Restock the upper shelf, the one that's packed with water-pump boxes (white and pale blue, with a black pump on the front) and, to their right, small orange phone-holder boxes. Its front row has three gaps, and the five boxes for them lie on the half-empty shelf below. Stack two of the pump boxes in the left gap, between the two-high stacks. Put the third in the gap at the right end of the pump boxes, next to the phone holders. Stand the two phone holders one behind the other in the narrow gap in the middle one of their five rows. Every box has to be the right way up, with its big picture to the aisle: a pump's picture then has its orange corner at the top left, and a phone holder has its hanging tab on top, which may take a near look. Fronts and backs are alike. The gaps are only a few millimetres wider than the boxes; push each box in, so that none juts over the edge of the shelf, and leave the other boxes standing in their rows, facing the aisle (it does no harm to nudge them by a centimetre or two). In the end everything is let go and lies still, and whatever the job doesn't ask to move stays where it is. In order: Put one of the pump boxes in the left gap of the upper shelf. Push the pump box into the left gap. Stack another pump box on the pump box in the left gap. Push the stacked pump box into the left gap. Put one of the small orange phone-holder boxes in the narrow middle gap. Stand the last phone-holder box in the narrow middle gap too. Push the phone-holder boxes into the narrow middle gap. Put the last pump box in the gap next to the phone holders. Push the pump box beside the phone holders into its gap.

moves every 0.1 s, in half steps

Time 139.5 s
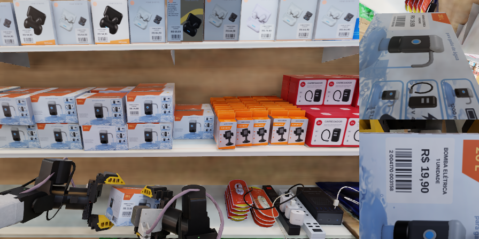C516 R472604389416508553516410540080 L459602394592528527516410541092

L457454474516512497500
L437454475518506497500
L431468478516504499500
R526472499514520493490 L443488483508500500500
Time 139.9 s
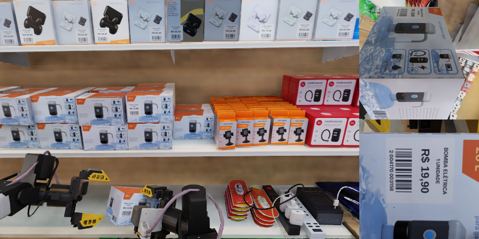C516 R472604389415508553516409539080 L449597391592528527515410542093

R550442499528538491490 L457508488502500502500
R579388486543556486490 L478516493
R597344473555564483490 L490510499
R610328490549572479490 L496506502506502502500
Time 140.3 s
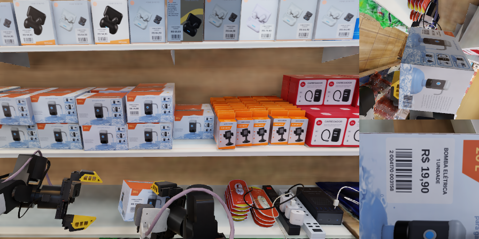C516 R480598385428510569516406529080 L444597389592528527515410542093

R621328512543580476490 L496508502
R622340528531580476490 L496508504
R622344530529578478490 L496508504
R613360516523570479490 L498508504
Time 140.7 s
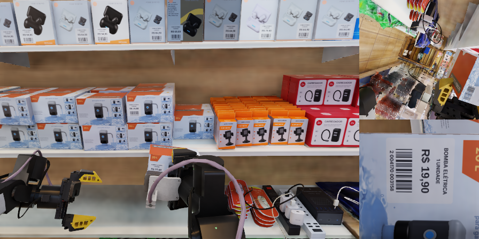C516 R495573386458503591511401508080 L444597389592527527515410540093

R602378497517562477490 L498508502
R576408494509546479490 L498508502
R556422501507534484490 L498508502
R536446504505522490490 L500506502
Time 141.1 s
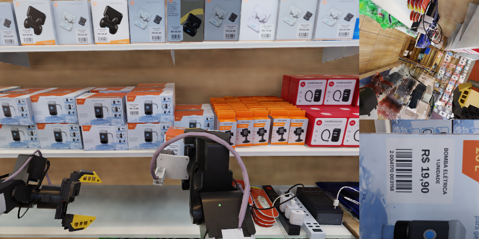C516 R506560387482504598502400504080 L444597390592528527515410540093

R524464501506514494490 L500506500
R516472495508508496490 L500504500
R514470491508506498490 L500506500
R512468491510506497490 L500504500
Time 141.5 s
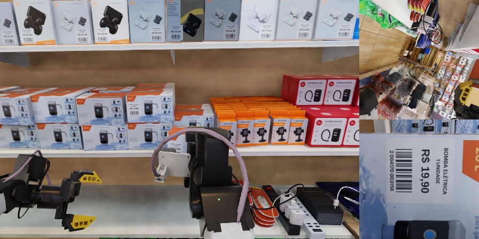C516 R508559388485505599500400505080 L444597390592528527515410540093

R508468492510504499490 L500504500
R506472494508504500490 L500504500
R504482496506502500490 L500504500
R504490500 L500504500
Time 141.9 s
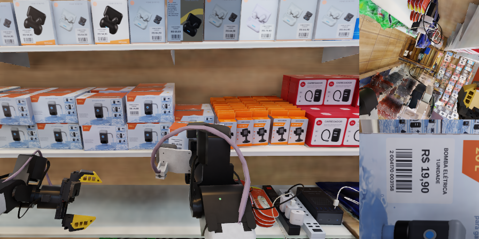C516 R509556387487502599500400502080 L444597390592528527515410540093

L500504500
L500504500
L500504500
L500504500
L500504500
L500504500
hold
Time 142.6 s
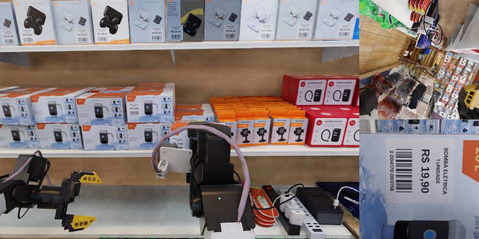C516 R510556387488502599500400502080 L444598390592528527515410540093

hold
hold
hold
hold
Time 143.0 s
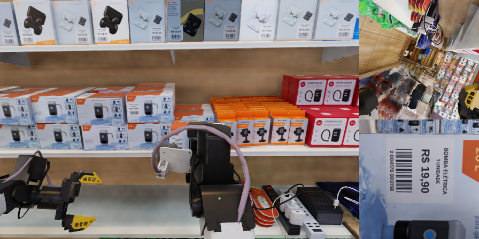C516 R509556387487502599500400502080 L444598390592528527515410540093

hold
R500520528494502498490
R499538554490504497490
R500542572488506495490
R500548576486508495490
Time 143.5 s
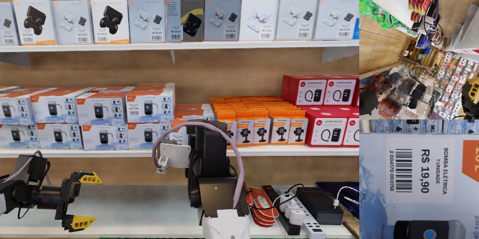C516 R509556394488502599499400502080 L444598390592528527515410541093

R478520545494496496490
R456492510502482498490
R455486490506474500490
R459482486506468500490
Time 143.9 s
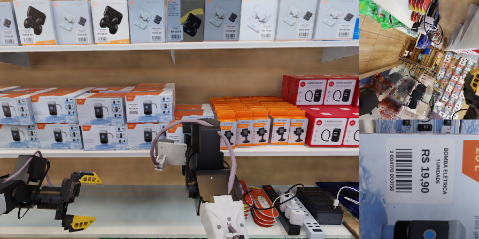C516 R507558400486505599498400505080 L444598390592528527515410541093

R463484486506462502490
R465486488504458502490
R471486490504458502490
R475486491504458502490
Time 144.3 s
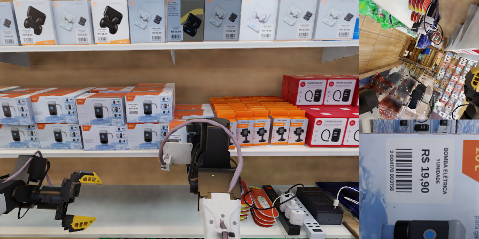C516 R508557400478504597498400504080 L444598390592528527515410541093

R478488495504462500490
R480488497504466500490
R486488501502474500490
R492490502502482500490
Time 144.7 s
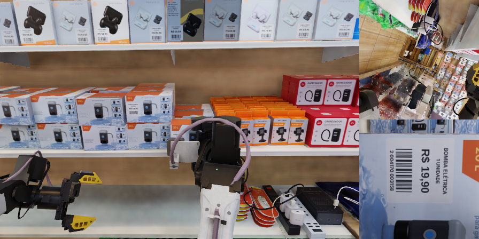C516 R510557403467503594498400503080 L444598390592528527515410541093

R491492511502488500490
R489494517502492500490
R489496519506496500490
R491498519508498498490
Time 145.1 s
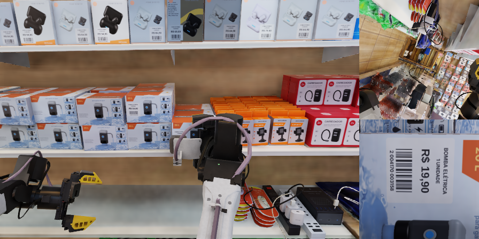C516 R510556408465501594497400500080 L444598390592528527515410541093

R493506512
R492514504
R492520502
R492520502
R492520502
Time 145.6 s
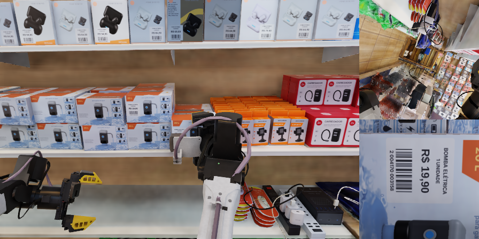C516 R510555408464499593497400498080 L444598390592528527515410541093

R492520502
R494518500
R494512498
R494504496
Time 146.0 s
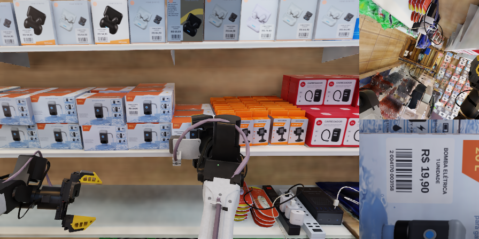C516 R510557409465501594497400500080 L444598390592528527515410541093

R496502496
R496500496
R496500496
R496500496
R496500496
R496500498
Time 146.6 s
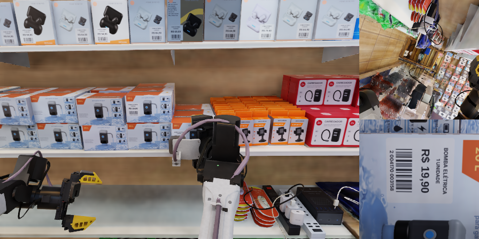C516 R510557409466501594497400500080 L444598390592528527515410541093

R496500498
R496500498
R496500498
R496500498
R496500498
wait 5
R496506498498498502490
R496514498494498502490
R498520500490498503515
R498524502488498505515
R498518504492498504513
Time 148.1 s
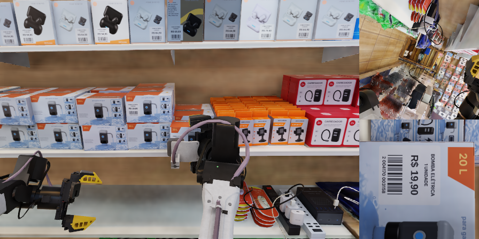C516 R508559407462503592497400502093 L444598390592528527515410541093

R510514507494504502500
R513514511494506502500
R515512511494508502500
R517512513494510502500
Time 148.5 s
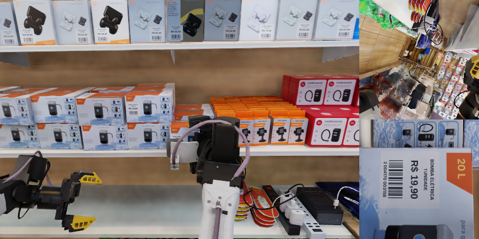C516 R507559407460503592497400502093 L444598390592528527515410541093

R519512513494510502500
R517512513494510502500
R517510513494510502500
R515506509496508502500
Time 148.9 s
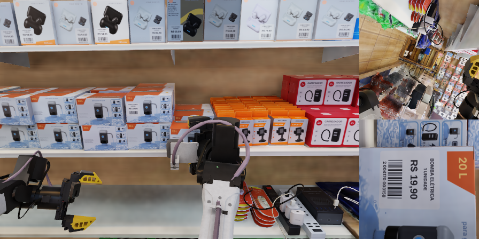C516 R508560407461504592498400504093 L444598390592528527515410541093

R512502507498508502500
R510500505500506502500
R508498504
R504500502
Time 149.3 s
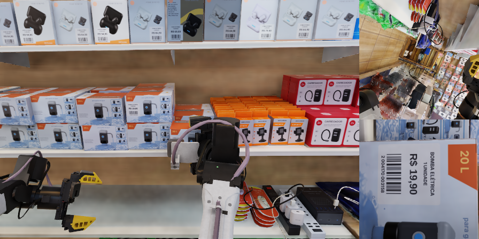C516 R509560407463504593498400504093 L444598390592528527515410541093

R504500502
hold
R494508496496494502500
R484516493492488502500
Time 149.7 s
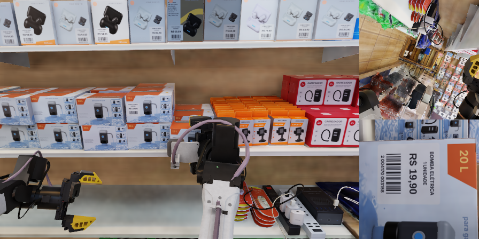C516 R509560407463504593499400504093 L444598390592528527515410541093

R481514483492478502500
R481510473494470504500
R482502465498466504500
R480500461498462504500
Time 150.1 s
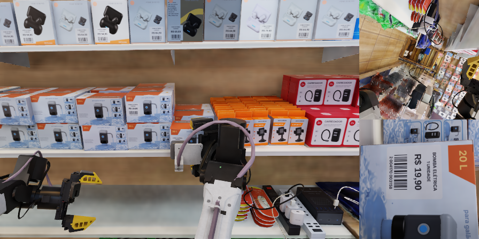C516 R509560405456505589500400506093 L444598390592528527515410541093

R478500455498460504500
R477500451500458504500
R494498462500472504500
R510500471498486504500
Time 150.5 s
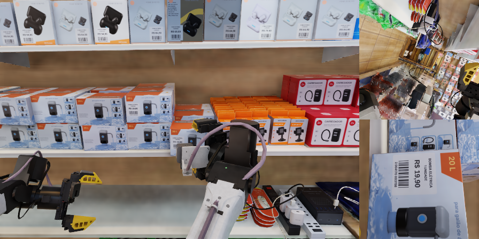C516 R510560400446504584501400505093 L444598390592528527515410541093

R509494479504506498500
R503486482508522494500
R505488490508532494460
R514490495506540496460
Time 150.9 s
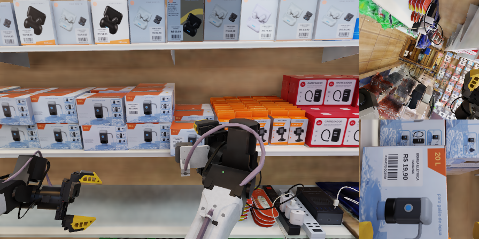C516 R510556397455500589497400499064 L444598390592528527515410541093

R512500501504536498460
R510508507500532500460
R507504524498522502463
R508494540498514502483
